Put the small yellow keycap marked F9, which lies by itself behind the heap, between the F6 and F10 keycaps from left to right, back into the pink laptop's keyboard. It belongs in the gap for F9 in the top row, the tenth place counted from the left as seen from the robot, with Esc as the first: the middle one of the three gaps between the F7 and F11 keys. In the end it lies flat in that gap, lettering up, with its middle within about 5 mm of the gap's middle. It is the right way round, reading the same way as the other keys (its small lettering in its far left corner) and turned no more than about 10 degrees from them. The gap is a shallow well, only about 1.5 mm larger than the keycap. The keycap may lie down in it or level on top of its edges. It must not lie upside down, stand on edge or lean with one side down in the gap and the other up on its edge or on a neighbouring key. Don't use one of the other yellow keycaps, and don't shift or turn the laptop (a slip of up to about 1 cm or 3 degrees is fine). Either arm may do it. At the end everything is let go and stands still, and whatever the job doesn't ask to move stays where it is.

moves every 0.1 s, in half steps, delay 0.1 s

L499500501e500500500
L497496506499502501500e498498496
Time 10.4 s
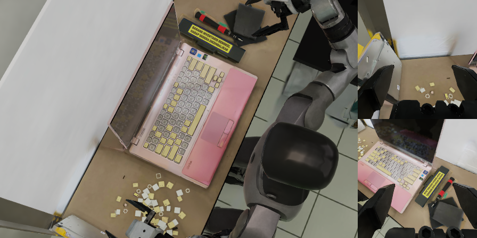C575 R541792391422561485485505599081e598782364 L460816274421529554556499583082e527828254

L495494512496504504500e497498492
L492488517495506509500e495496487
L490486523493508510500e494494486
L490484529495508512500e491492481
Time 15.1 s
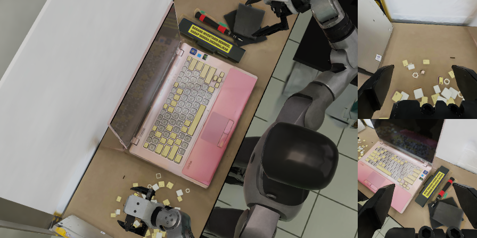C575 R541792391422561485485505599081e598783364 L463836282427561530538501592082e520810231

L493490496
L493492496
L493492496
L493492496
L489498501497498497460
L485506508495498490460
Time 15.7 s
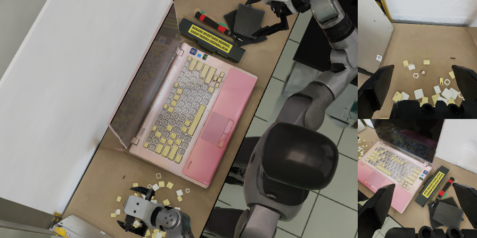C575 R541792391422561485485505599081e598783364 L463836282426561530538501593075e519810232

L485520513492498482460
L488532516492498476472
L489536515492498476484
L491538513492500479494
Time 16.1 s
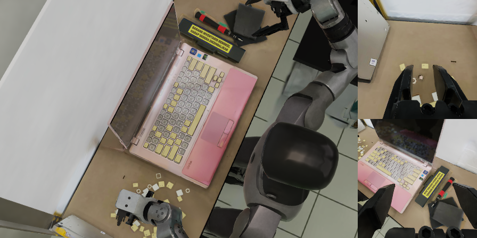C575 R541792391422561485485505599081e598783364 L460838284432568527537501593024e514810236

L495526506494500486500
L495522506495500490500
L495516506497500492500
L493516507498500493500
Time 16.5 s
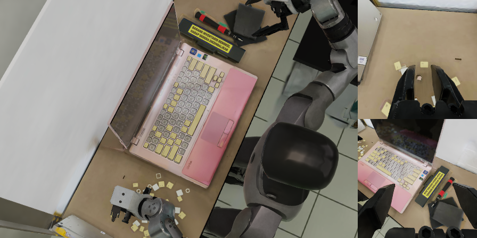C575 R541792391422561485485505599081e598783364 L459844286438575524537501593021e511811239

L493510505
L495510506
L492508506500500500500
L490506505
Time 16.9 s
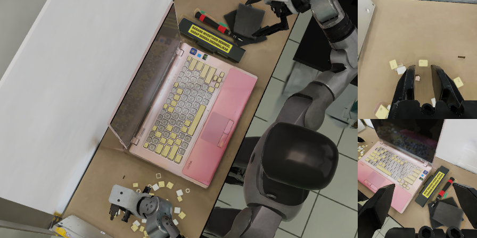C575 R541792391422561485485505599081e598783364 L459847286442578523537501593021e510811241

L492502503
L494502503
L496502502
hold
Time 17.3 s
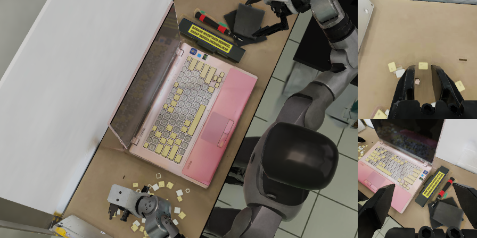C575 R541792391422561485485505599081e598783364 L458848287441577523536500593021e510812242

hold
hold
hold
L500502500499500499495
L500502500499500499495
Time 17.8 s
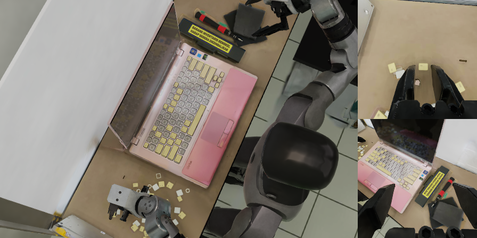C575 R541792391422561485485505599081e598783364 L458848287441577523536500593020e510812242

L501502501499502499491
L503502503499502499492
L502502504500502500494
L502502504
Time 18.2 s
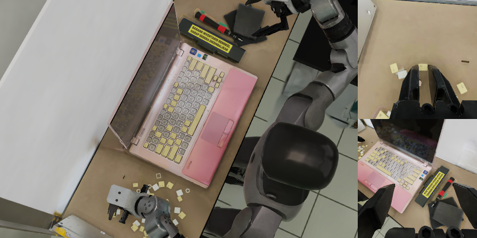C575 R541792391422561485485505599081e598783364 L457848286440577522536501593012e510812242

L503502506
L503502506
L504502504500502497505
L504502504
L503502503
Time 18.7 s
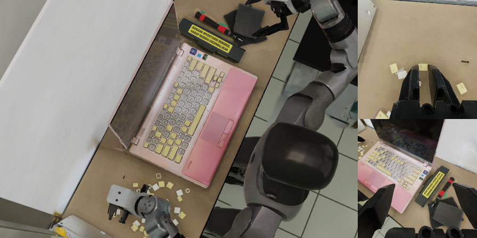C575 R541792391422561485485505599081e598783364 L457848286440577522536501593012e510812242

L502502504
L502502504
L503502503
L503502503
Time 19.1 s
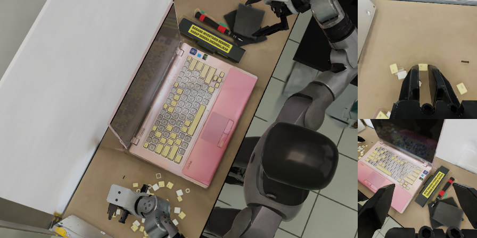C575 R541792391422561485485505599081e598783364 L457848286440577522536502593012e509811242

L503502503
L503502503
L503502503
L503502503
L507488504500504500500
L512472505
L519448539503516503500
L516426566506522508500
L524436598506526508500
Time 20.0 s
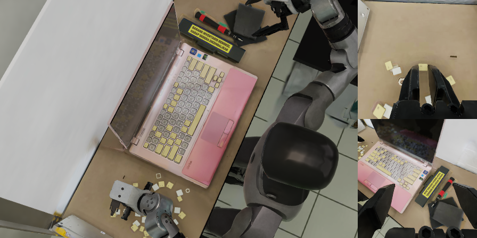C575 R541792391422561485485505599081e598783364 L460843290442578525542501591012e508811243

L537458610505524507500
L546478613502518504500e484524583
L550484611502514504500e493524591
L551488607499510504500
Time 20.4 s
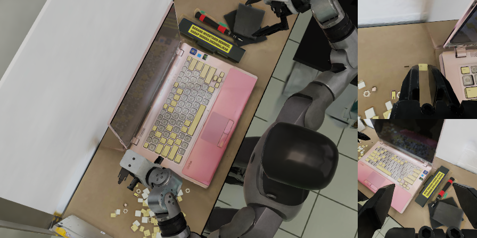C575 R541792391422561485485505599081e598783364 L468837310445575537555499584012e504812255

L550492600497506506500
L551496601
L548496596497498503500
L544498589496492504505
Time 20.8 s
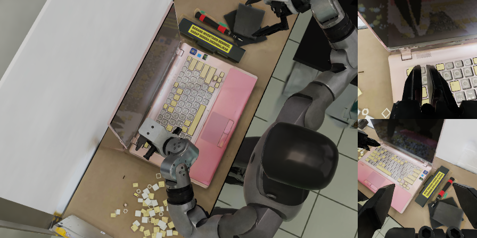C575 R541792391422561485485505599081e598783364 L479836330448575540560499580007e505815271

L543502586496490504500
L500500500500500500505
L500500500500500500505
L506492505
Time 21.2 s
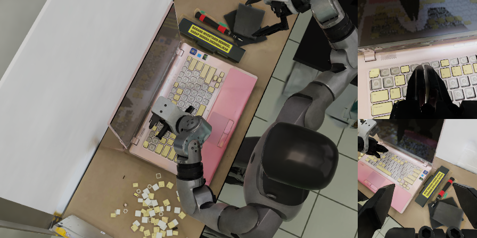C575 R541792391422561485485505599081e598783364 L483837338447576536557501582001e508814282

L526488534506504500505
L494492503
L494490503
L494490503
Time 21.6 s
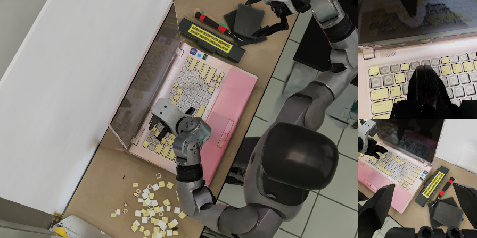C575 R541792391422561485485505599081e598783364 L486838340449577538559498581000e508815281

L487484491502496504534
L479480478502494504534
L467478453503490506523
L462484435503486508505
L465486438505484510500
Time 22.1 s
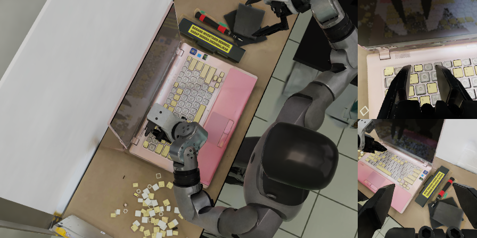C575 R541792391422561485485505599081e598783364 L481836333446576535555501584034e507815278

L472486450506486511500
L482486467508488510500
L483488474506490508500
L488488489506492508500
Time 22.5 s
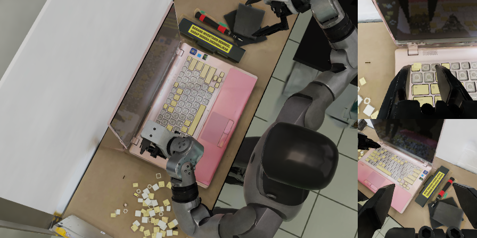C575 R541792391422561485485505599081e598783364 L477836325441574532549501587034e507817271

L491490498503496506500
L494490500503496506500
L496492502
L496490502
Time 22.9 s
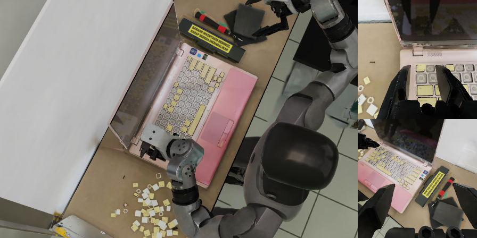C575 R541792391422561485485505599081e598783364 L476836323439573531546502589034e507818270

L497492503
L497492503
L497492503
L497492503
L497492503
L497492503
L497492503
L497492503
L497492503
L500494503
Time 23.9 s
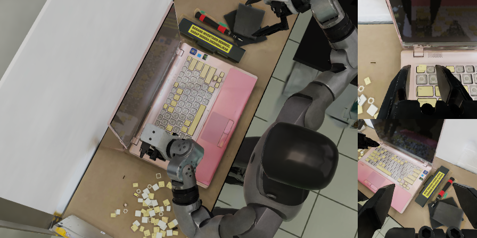C575 R541792391422561485485505599081e598783364 L476835323438572531546501589034e507818270

L499496501
hold
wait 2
L497504500499502499495
L497510500499504499495
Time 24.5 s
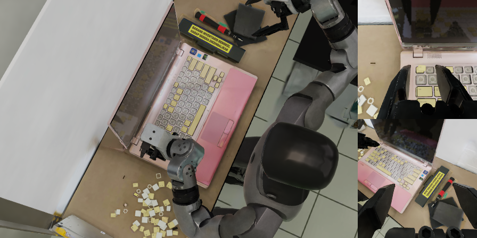C575 R541792391422561485485505599081e598783364 L476835323438572531546501589033e507818270

L497518500499504499490
L497520500499502499491
L499522499497500497494
L500518497
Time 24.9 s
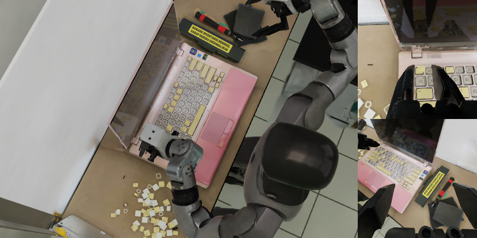C575 R541792391422561485485505599081e598783364 L476837324438572532547501588022e508818269

L500518497
L500518497
L500516497
L500514497
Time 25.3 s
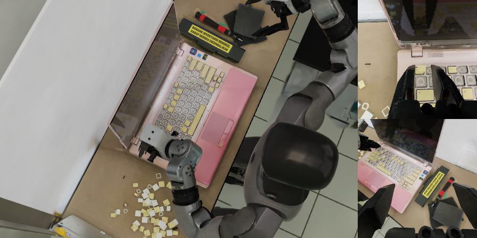C575 R541792391422561485485505599081e598783364 L475839324439572532547501588021e508818269

L501510496
L501508496
L501506496
L501506499
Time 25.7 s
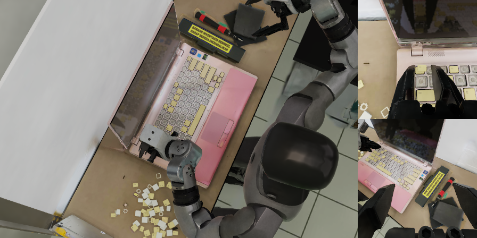C575 R541792391422561485485505599081e598783364 L475840324439572532547501588021e508818269

L500506497
L500506497
L503506497
L501506496
L500504497
L501504499
L501504499
L500504497
L500504497
L500504497
L501504499
L501504499
L501504499
L500504497
L500504497
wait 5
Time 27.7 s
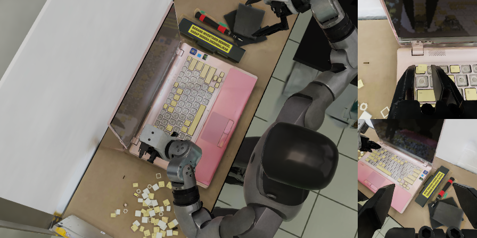C575 R541792391422561485485505599081e598783364 L475840324439573531547502588021e508819269

hold
hold
L501502499
L501506499
L501504499
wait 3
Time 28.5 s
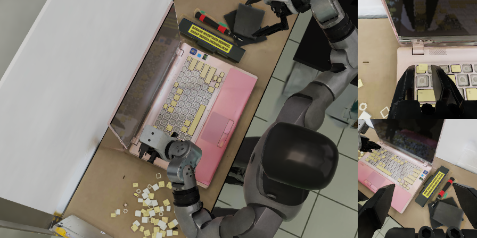C575 R541792391422561485485505599081e598783364 L475841323439573532547501588021e509819268

L501502499500502500495
L503502500500502500495
L501502501500502500491
L503502503499502499492
L503502503499502499494
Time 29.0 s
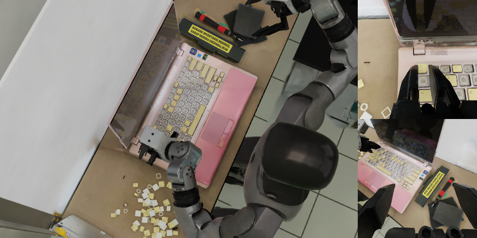C575 R541792391422561485485505599081e598783364 L475841323439572532547501588014e509819268

L503502503
L501502501
hold
L501502501500500500505
hold
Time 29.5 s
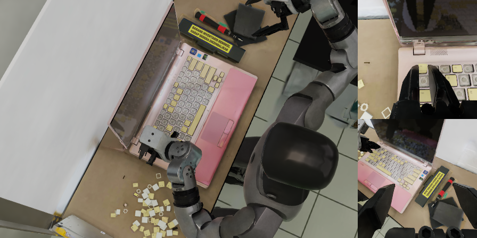C575 R541792391422561485485505599081e598783364 L475841323439572532547502588012e509819268

hold
hold
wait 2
L503490508500502497500
L504476517498502496500
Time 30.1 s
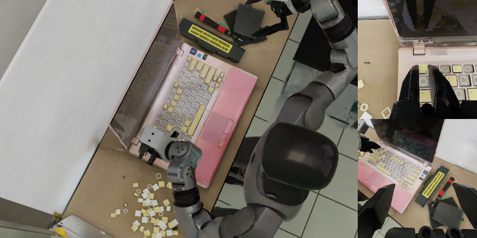C575 R541792391422561485485505599081e598783364 L475841323438572531547502588012e508818269

L513468548497502492500
L520466573497502492500
L533478582495500490500
L536490573494498492500
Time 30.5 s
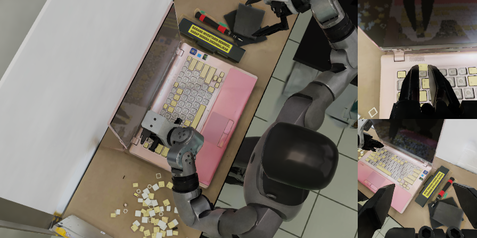C575 R541792391422561485485505599081e598783364 L478836333442575532549501587012e508815278

L540498572496494496500
L539498570497492500500
L534500564499490504500
L526502554500488506500
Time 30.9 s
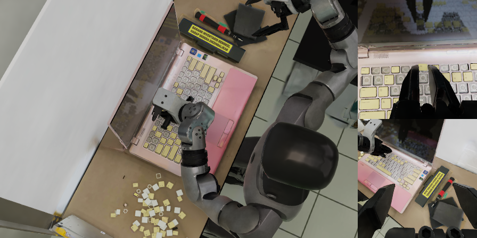C575 R541792391422561485485505599081e598783364 L486836345445578530548500588012e511811290

L519504542500490506500
L514500535502494507500
L504502520500494506500
L504502517500498506500
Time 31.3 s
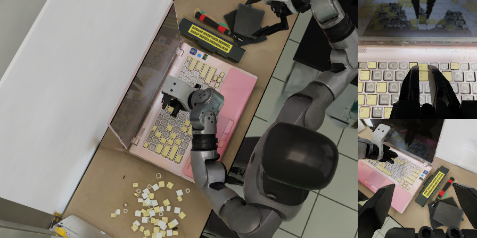C575 R541792391422561485485505599081e598783364 L491838353443578526543501590012e516808297

L501498511
L499494507
L499490507
L499488507
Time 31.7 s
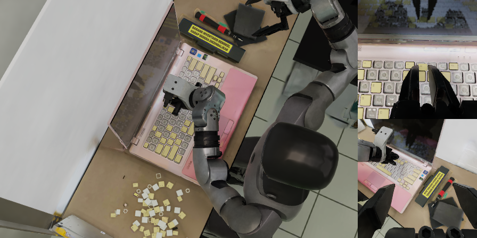C575 R541792391422561485485505599081e598783364 L491839354442578525542502591012e517807299

L499488507
L499488507
L500488506
L500488506
L500488506
L500488506
L500488506
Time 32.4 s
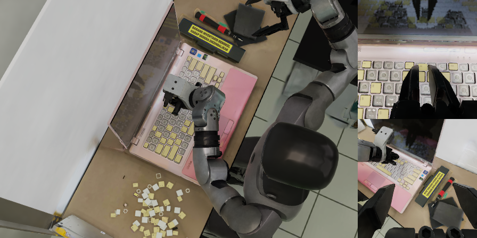C575 R541792391422561485485505599081e598783364 L491839354442577525542502591012e517807299

L500490506
L500492506
L499492504
L499492504
L499492504
L499492504
L499492504
L500494503
L500494503
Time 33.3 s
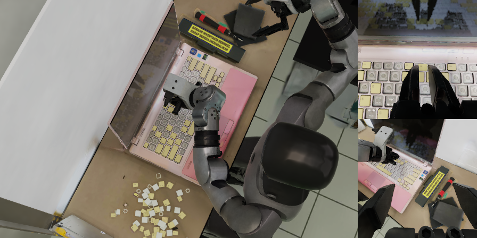C575 R541792391422561485485505599081e598783364 L491839355442577526543502590012e517807299

L500492503
L500494503
L500494503
L500494503
L500494503
L500494503
L500494503
L500498508501498501500
L502502513
L500506508
L499510507
L500510508
